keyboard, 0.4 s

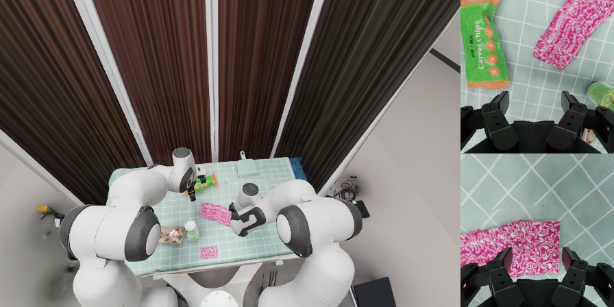R 74 1121 479, -9 100 4, 81 10 -58, 65. L -177 1013 565, 1 100 -1, 33 -1 -94, 68. Camera 1161, 2 77 64, 100 -2 0

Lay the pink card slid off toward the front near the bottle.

R> f9 L> a46 f8 w37 k1 q2
